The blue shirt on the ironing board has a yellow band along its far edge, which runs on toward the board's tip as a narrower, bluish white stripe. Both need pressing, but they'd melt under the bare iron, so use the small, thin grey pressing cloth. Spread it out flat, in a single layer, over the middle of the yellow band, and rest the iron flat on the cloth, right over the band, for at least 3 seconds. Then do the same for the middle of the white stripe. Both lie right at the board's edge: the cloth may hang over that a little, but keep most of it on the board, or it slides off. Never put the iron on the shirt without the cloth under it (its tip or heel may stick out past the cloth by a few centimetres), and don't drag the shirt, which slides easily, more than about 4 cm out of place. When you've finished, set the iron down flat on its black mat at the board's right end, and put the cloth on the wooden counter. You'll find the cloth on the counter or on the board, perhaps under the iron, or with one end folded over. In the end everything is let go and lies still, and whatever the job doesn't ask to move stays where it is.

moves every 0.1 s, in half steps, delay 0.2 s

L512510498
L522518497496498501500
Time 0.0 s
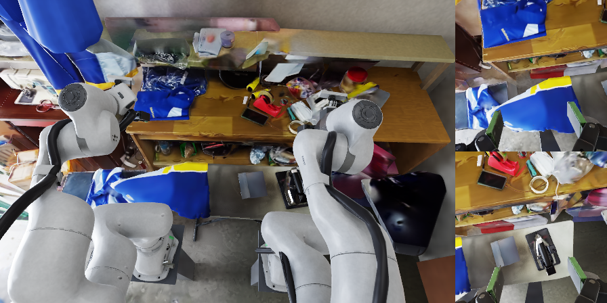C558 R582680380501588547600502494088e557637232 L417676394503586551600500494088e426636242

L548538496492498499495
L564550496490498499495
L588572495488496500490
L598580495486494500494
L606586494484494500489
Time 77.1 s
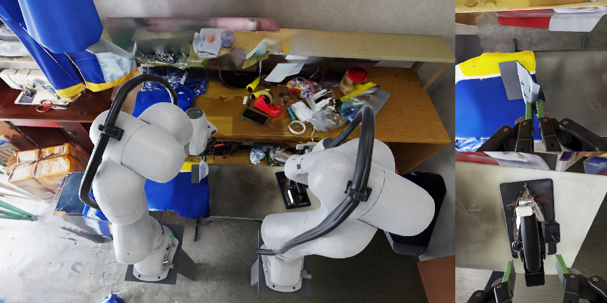C558 R592760371499600509598500518059e570609295 L474765403501600501600499504008e452615326

L541502505e513506504
L523500505
L506500503
L504502503
L502502502
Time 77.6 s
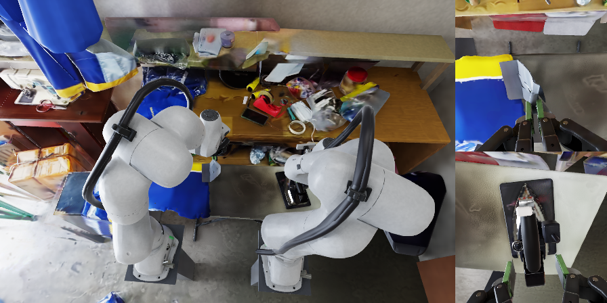C558 R592760371499600509598500518059e570609295 L486765404500600503600500504008e457617326

hold
L502502502
L502502502
hold
hold
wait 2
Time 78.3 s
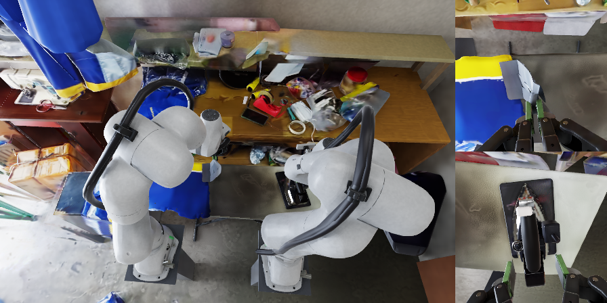C558 R592760371499600509598500518059e570609295 L486765404500600503600500504008e457617326

hold
L502490502
L504480501
L502452500
L499432496
L475428495
L451440492
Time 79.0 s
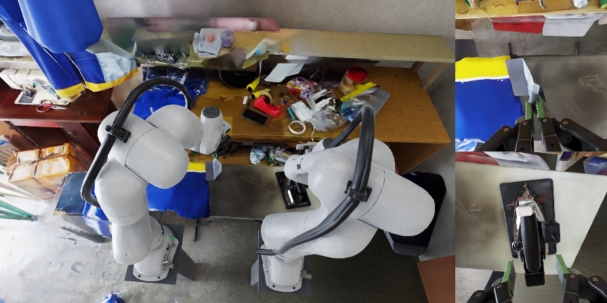C558 R592760371499600509598500518059e570609295 L487757405500600504600500504008e450615324

L420478492497500496492
L408504490497500492492
L402540493498500488492
L412552493498500484492
L418564493498500482492
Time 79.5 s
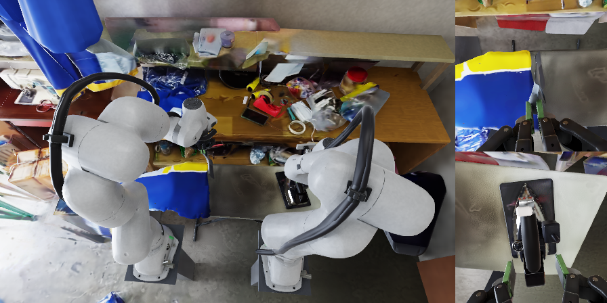C558 R592760371499600509598500518059e570609295 L471752404503600502600497504008e434611322

L419568496498500484492
L427570497500502484492
L427572497500502484492
L431574499500500482492
L439572500500500482492
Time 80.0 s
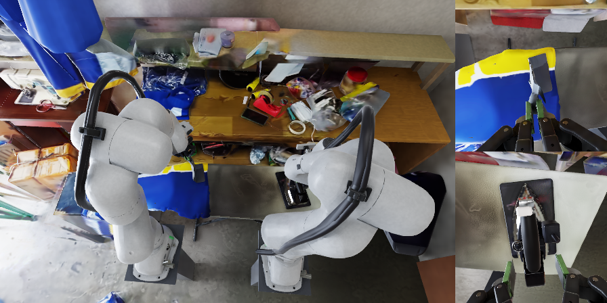C558 R592760371499600509598500518059e570609295 L450767402516599501599484504008e444614329

L450562503502502486492e510540573
L454556504502500488492e497538569
L456552500500500488492
L458552501501500490492
L462544503501500492492
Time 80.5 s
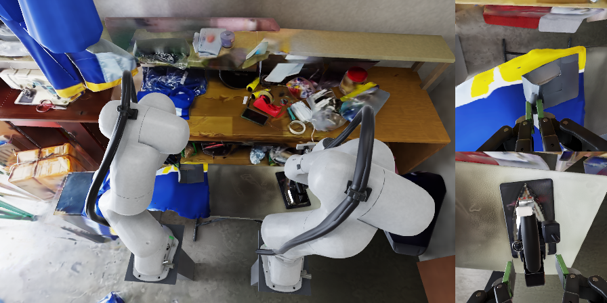C558 R592760371499600509598500518059e570609295 L435784402528596501596472504008e450625347

L468538502501500492492
L478524501501500494492
L488516502
L500504502
hold
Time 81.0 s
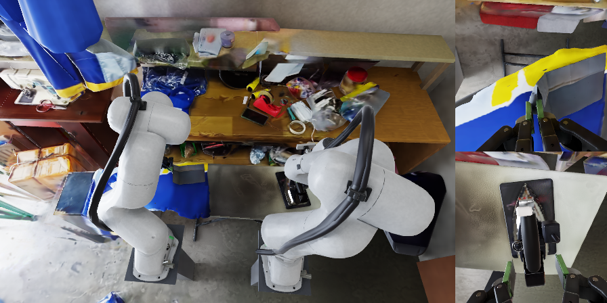C558 R592760371499600509598500518059e570609295 L426794401534594502594466504008e449633358

hold
hold
hold
L500500500498500500527
L500500498498502500527
L500500500500502500526
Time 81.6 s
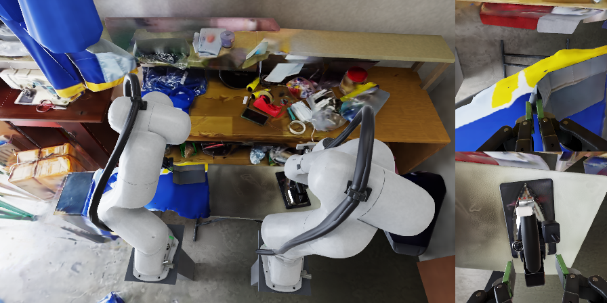C558 R592760371499600509598500518059e570609295 L426794402534594502594466504009e449634359

L500500500500500498517
L498486500500500498506
L496472499
L500454500498486502500
L506446497495474505500
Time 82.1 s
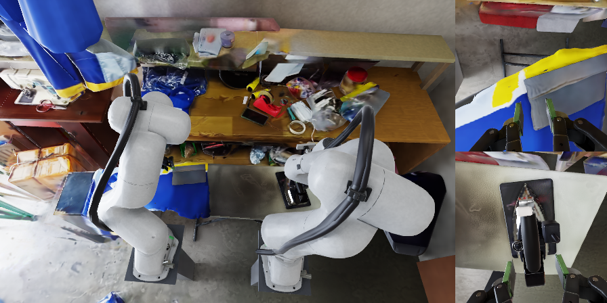C558 R592760371499600509598500518059e570609295 L425793402535594501594465504035e449633358

L516464498493462507500
L522482501491454507500
L524500501489450509500
L529502502489448509500
L531500502491448509500
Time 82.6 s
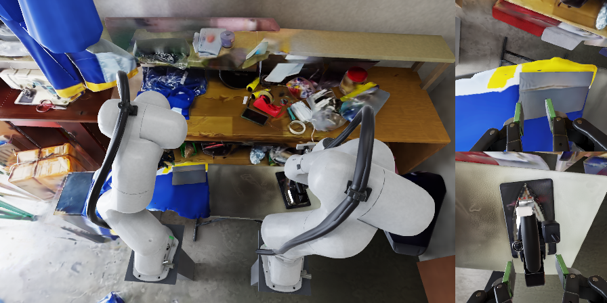C558 R592760371499600509598500518059e570609295 L428785402529595506589471536034e448626349

L528502500491448509500
L529500502491448509500
L527502505489448509500e517500490
L527504503489448509500e519504491
L527504505489450509500
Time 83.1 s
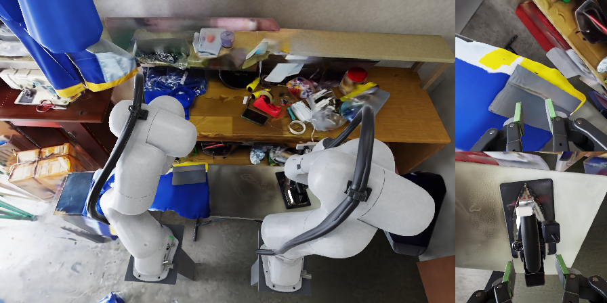C558 R592760371499600509598500518059e570609295 L435785403518598509562482576034e456626346

L527502505489450509500
L527502503489448511500
L527504505489448511500
L529506504489448509500
L535518504491458507500
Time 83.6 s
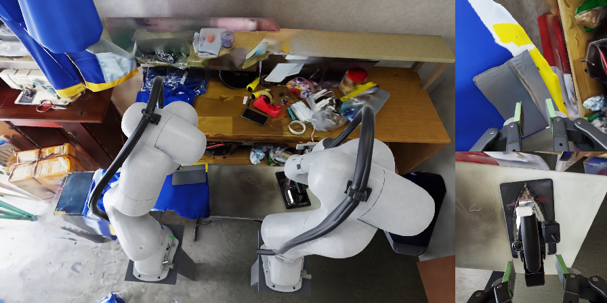C558 R592760371499600509598500518059e570609295 L442786404507600505520494598034e463628343

L537526503493466507500
L533530502497480504500
L527530503498494502500e516522514
L510516503e498508514
L501504504
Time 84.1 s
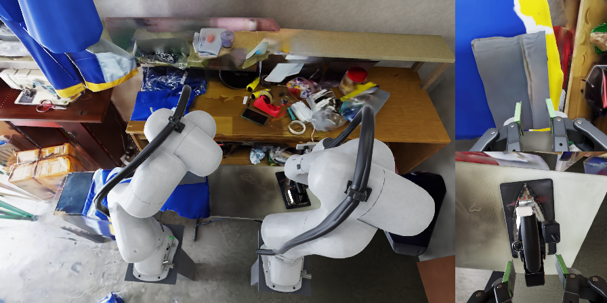C558 R592760371499600509598500518059e570609295 L451791404500600500490500600034e473634341

hold
hold
hold
hold
hold
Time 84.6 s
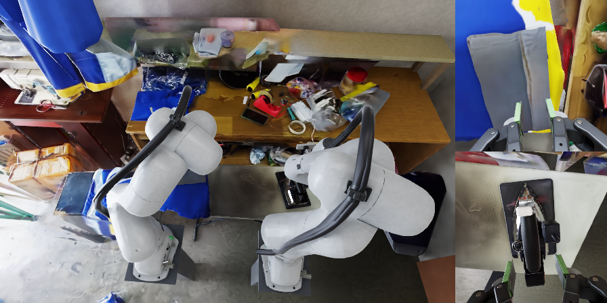C558 R592760371499600509598500518059e570609295 L451792405500600500490500599034e473636343

L496510497
L491522495500502500500
L485536496
L488542498500504500500
L494536501
L498526502
L501512504502500502465
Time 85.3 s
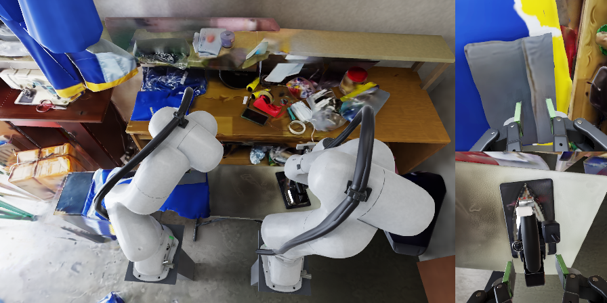C558 R592760371499600509598500518059e570609295 L449799403500600499492501600034e474639347

L500506502502500502465
L500502502502500500468
L500502500500500500478
L500502500500500500489
L500502500500500500491
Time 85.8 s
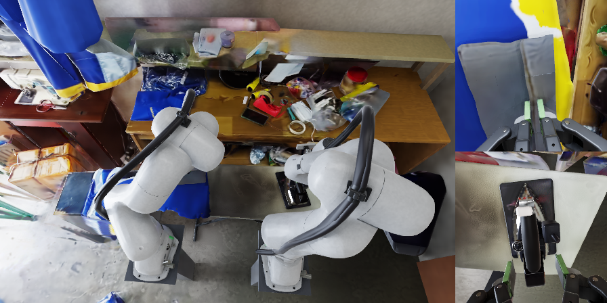C558 R592760371499600509598500518059e570609295 L449801404500600500492500600010e475641348

L500502500500500500491
L500502500500500500492
L499488506
L498474512498500500492
L498464531490500499492
L499462536482500498492
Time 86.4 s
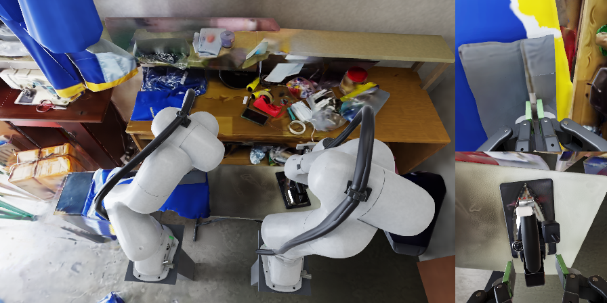C558 R592760371499600509598500518059e570609295 L449800404500600500492500600009e475641349

L494480549480500499492
L493496551480500499492
L495512541484500500492
L496510533488500502492
L500502514
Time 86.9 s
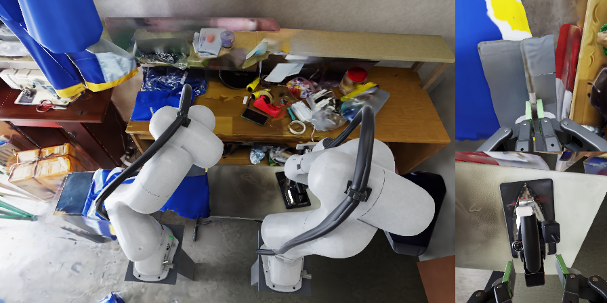C558 R592760371499600509598500518059e570609295 L448795415502599486492514599009e474642350

hold
L498496498
L498496498
L500496500
hold
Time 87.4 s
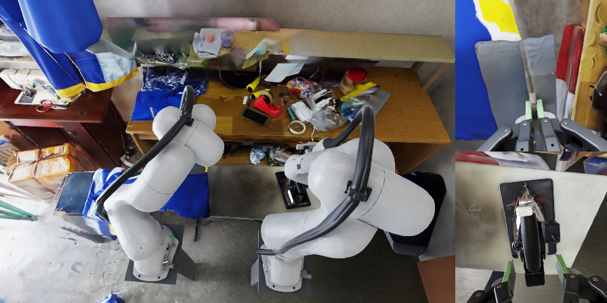C558 R592760371499600509598500518059e570609295 L448797417501598482492518598009e474646354

hold
hold
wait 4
L500492502504500499492
L499484504506500499492
L499464510514502500492
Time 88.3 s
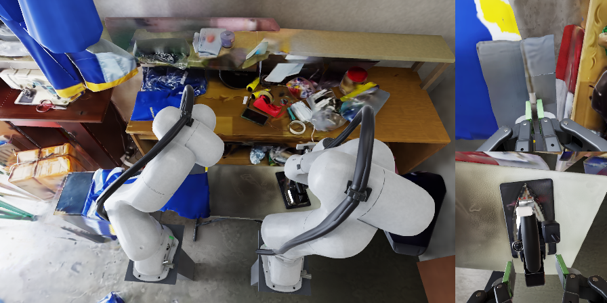C558 R592760371499600509598500518059e570609295 L448796418501598483492518598009e474645353

L498452516518502500492
L498442534520502501492
L494442547518502502492
L495454551512502500492
L496468543
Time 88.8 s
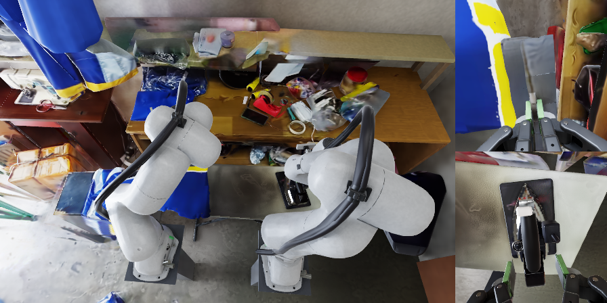C558 R592760371499600509598500518059e570609295 L448785423500600496493504600009e472638348

L498488512
L500500488
L503516447
L509520430
L508526422
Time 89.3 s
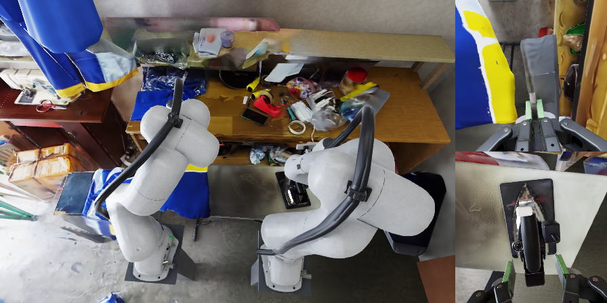C558 R592760371499600509598500518059e570609295 L447780427500600499494501600009e470635346

L505528429e487484490
L504532437e486490500
L502532439
L503534445
L503534445
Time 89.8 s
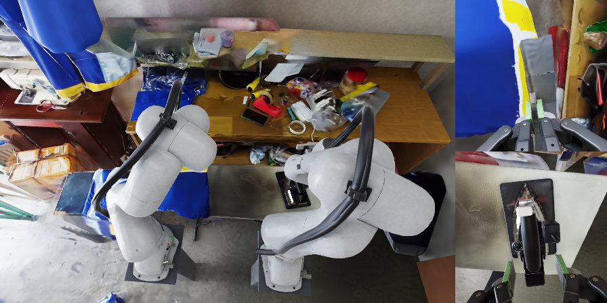C558 R592760371499600509598500518059e570609295 L448787408500600499494501600009e469632342

L499532450
L494532452
L494532456
L494530456
L495526464
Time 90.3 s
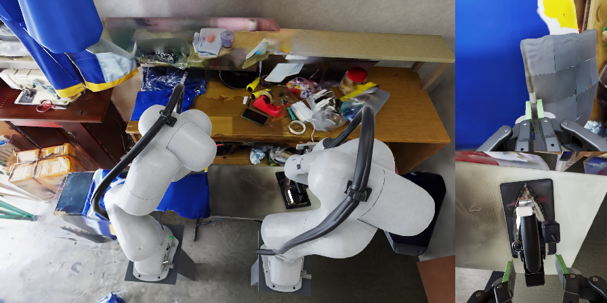C558 R592760371499600509598500518059e570609295 L448795394501600499494501600009e470633344

L496522470
L496514482
L497510490
L498504498
L498504500
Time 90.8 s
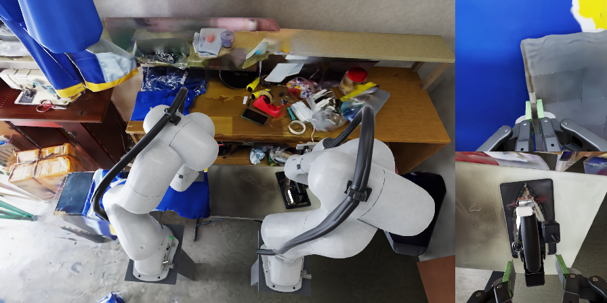C558 R592760371499600509598500518059e570609295 L448800386501600499494501600009e471636346

hold
hold
hold
hold
hold
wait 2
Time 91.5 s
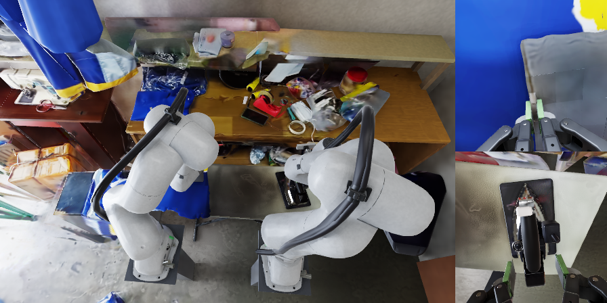C558 R592760371499600509598500518059e570609295 L447800386501600500494500600009e471636346

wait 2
R500510500 L500500500502500500527
R500522502 L500500500502500500527
R500544502 L502500500500500500525
R501558504498502500500 L500500500498500500516
R503560504498502500492 L500486500500500500506
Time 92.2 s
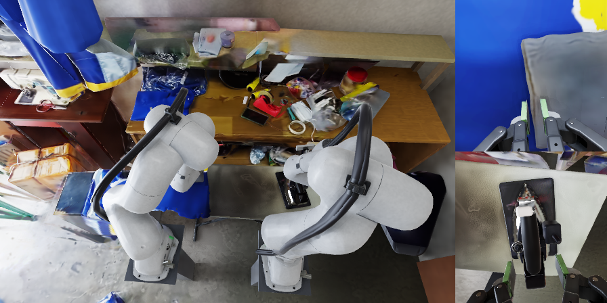C558 R592763371498600509598500518059e570609300 L447800386501600500494500600024e471636346

R501554506500500500492 L500470498
R501542504502500502493e454526593 L490438499500510500500
R500542500e464526583 L478418499500518500500
R496532501500500500489e476522560 L448428501500534500500
R494518503500500500491e486512532 L430448503500550500500
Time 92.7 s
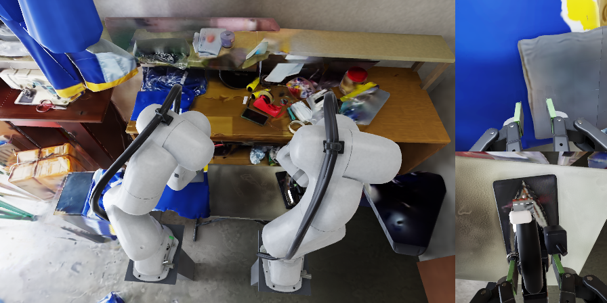C558 R592773371498600508598500518050e565612319 L446793387500600501499499600035e466631343

R498502502502500500486 L418472509498554500500
R500496502502500500493 L425478512500554498500
R500498500500500500486 L424482508500554498500
R504500501500500500492 L424482506500554500500
R506500501500500500469 L424480508500556500500
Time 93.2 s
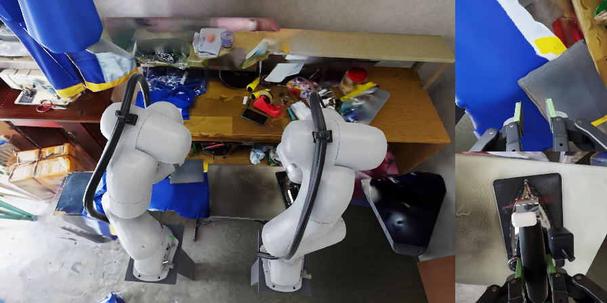C558 R591776371498600508598501518032e562614326 L428783389500600500543500590035e452621339

R506500501500500500469 L426480508500556498500
R506500501500500498469 L424480508500554498500
R506500501 L427482510500554498500
R506500501 L427482512500554498500
R506500501 L425482510500554498500
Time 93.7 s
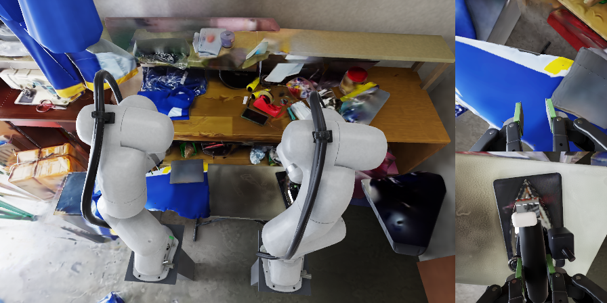C558 R591776371498600508598501518032e562614326 L408778392500600500582500557035e440618340

R506500501 L431482509500552498500
R506500501 L439482508500546498500
R506500501 L454486506500536498500
R506500501 L466490504500526498500
R506500501 L482494502500516500500
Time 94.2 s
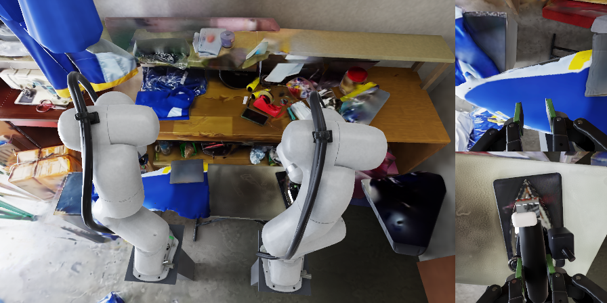C558 R591776371498600508598501518032e562614326 L389774394500600500599500515035e431617341

R506500501 L490496503500510500500
R506500501 Le487498496
R506500501 Le489498495
R506500501
R506500501 L504498499
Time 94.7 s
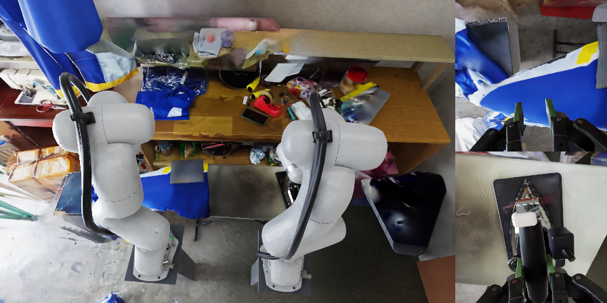C558 R591776371498600508598501518032e562614326 L385773395500600500600500503035e429617341

R506500501 L504500499
R506500501 L504500497
R506500501
R506500501
R506500501
R506500501
R506500501
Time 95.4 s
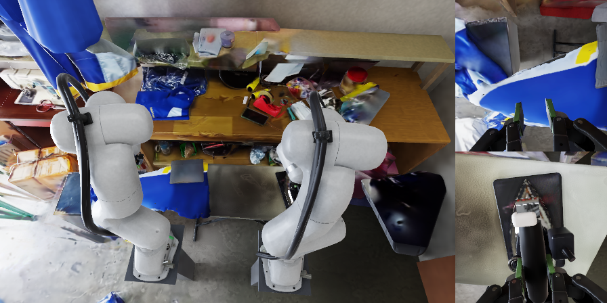C558 R591776371498600508598501518032e563614325 L385773395501600500600499503035e428617340

R506486501
R506472501
R499442504502498500490
R483420512504496501490
R449420529502480502490e550474356
R419420541502464500490e528482375
R388434555504450497490e507488418
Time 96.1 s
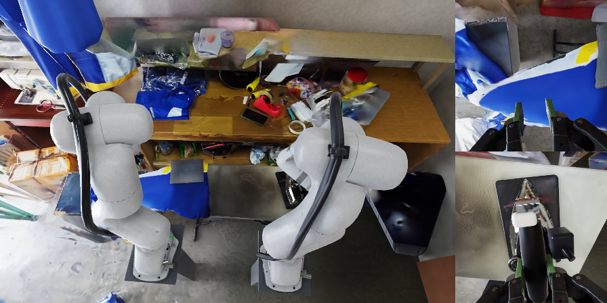C558 R591770372497600507598501520032e567611314 L385773395501600500600499503035e428617340

R379458562504446497490e489496475
R387490559500452500490
R396500556500456500490
R388492557502458500490
R378488554502460502490
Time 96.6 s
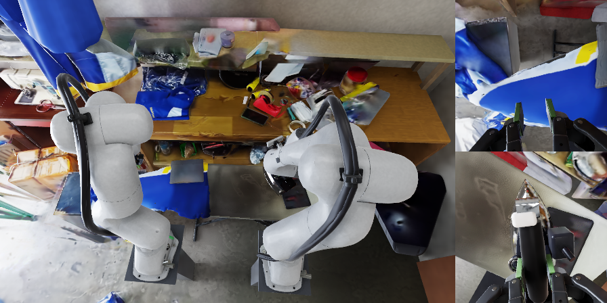C558 R565762383495600506581500559032e566609306 L385773395501600500600499503035e428617340

R377494544500462502490
R377494544500466502490
R376492538502470502490
R373492535500470502490
R373492535500472502490
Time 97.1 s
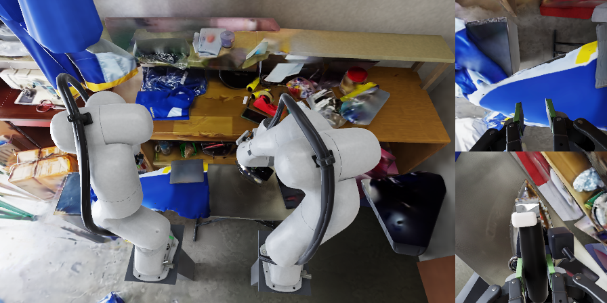C558 R535763393494600504555500583032e554612317 L385773395501600500600499503035e428617340

R373492535500472502490
R372490537502472502490
R373492533500472502490
R373492531500472500490
R373490533500470502490
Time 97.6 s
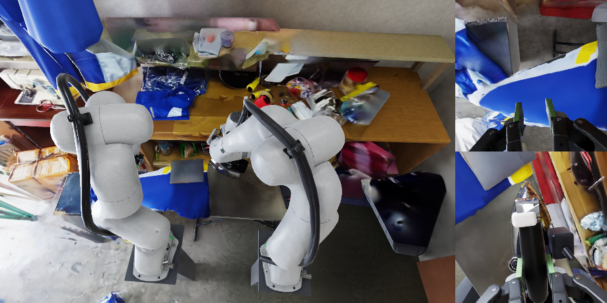C558 R500764401492600502528500596032e540617325 L385773395501600500600499503035e428617340

R371488533502470502490
R373490533500472500490
R383498531500476500490
R391508530500480500490
R419520525500488500490
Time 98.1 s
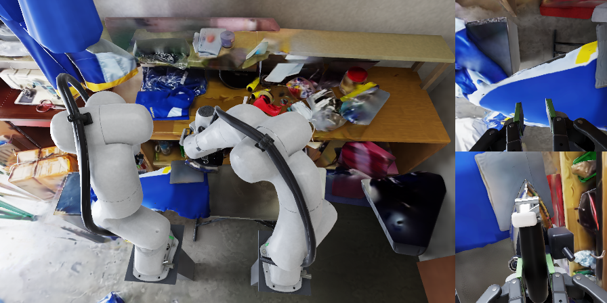C558 R472765406492600501504500600032e529625332 L385773395501600500600499503035e428617340

R436528522500494500490
R462518515
R473506512
R485490508
R488484504
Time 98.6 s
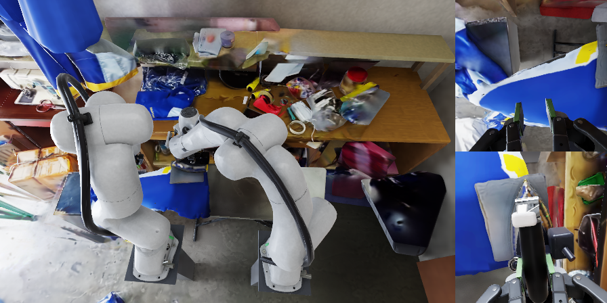C558 R456775411492600499496501600032e519636339 L385773395501600500600499503035e428617340

R492484503
R494482503
R494482503
R494482503
R494486501
R498494500
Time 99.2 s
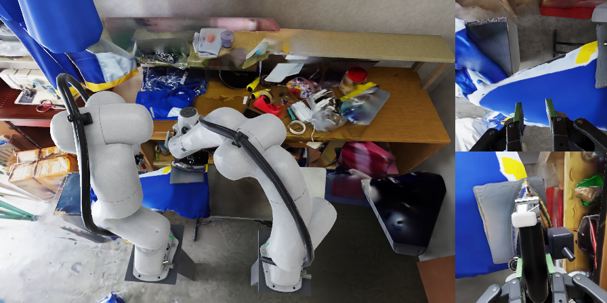C558 R455774411492600500496500600032e518637340 L385773395501600500600499503035e428617340

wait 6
R497506494
R497512490
R496516486
R496516488
R497508494
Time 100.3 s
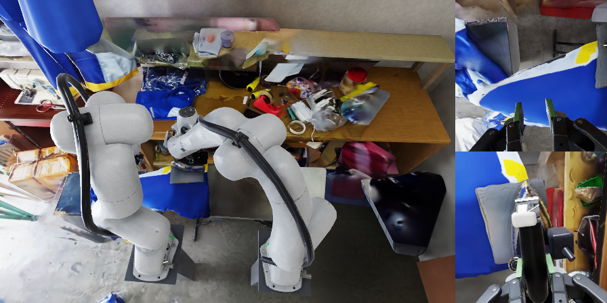C558 R454774410492600499496500600032e518637339 L385773395501600500600499503035e428617340

R497510496
R497512496
R498516498
R498512498
R498510498
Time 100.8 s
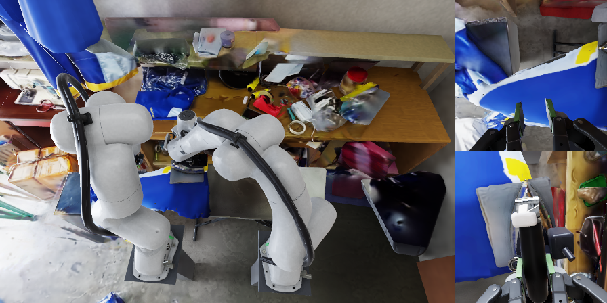C558 R454777409492600500496500600032e517638339 L385773395501600500600499503035e428617340

R498510498
R498510498
R498510498
R498508498
R498508500
R500508498
R500508498
R500506498
R500506498
R500506498
R500506498
R500506498
R500506498
R500506498
R500506498
R500506498
R500506498
R500506498
R500506498
R500506498
R500506498
R500506498
R500506498
R500506498
R500506498
R500506498
R500506498
R500506498
R500506498
R500506498
R500506498
R500506498
R500506498
R500506498
R500506498
R500506498
R500506498
R500506498
R500506498
R500492498
R500478498
R512448496 L512500502
R526420497 L523502505
R576424494 L548502510500498500500
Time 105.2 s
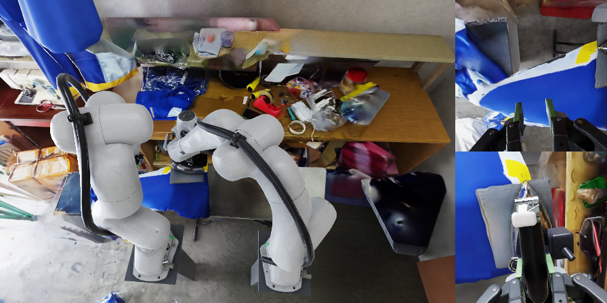C558 R453776409491600500496500600032e518637339 L386773395501600500600499503035e428617340

R616452491 L562504514
R640484488 L589506519500496502500
R627484487 L602508521
R590476492 L604522521500496502500
R571478491 L595538520
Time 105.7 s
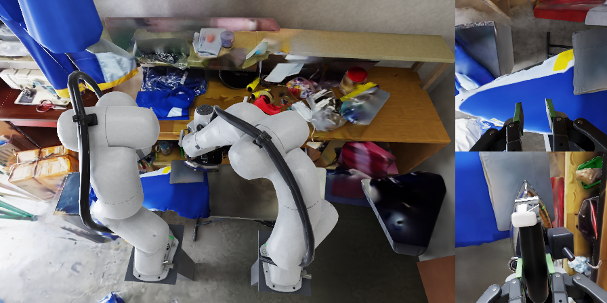C558 R476766407492600499497500600032e530626334 L401774398501600500600499505035e433617340

R548486494 L573562515500496502500
R534486496 L561574516
R512486498 L536574511
R504486499 L524566511
R502488500 L513546508
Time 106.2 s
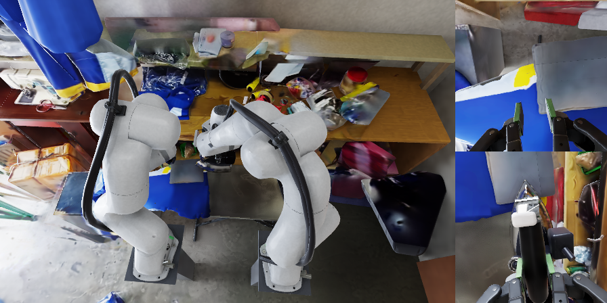C558 R490765406492600500496500600032e537621331 L422786401499600500600501507035e444624348

R502488500 L509530505
R502488500 L506512503e488508514
R502488500 L504506501e489502508
R502492498
R502496498
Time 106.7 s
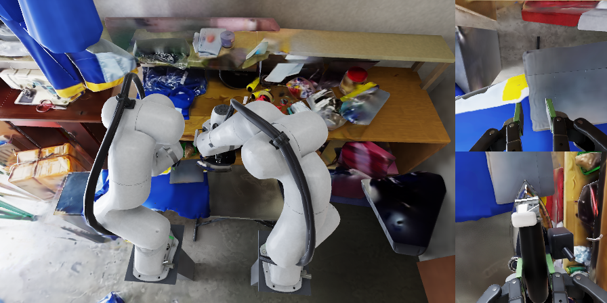C558 R490764406492600500496500600032e537621330 L425794403500600501600500507035e445631357

hold
hold
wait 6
L500510500
L500520498500498498500
L500530498
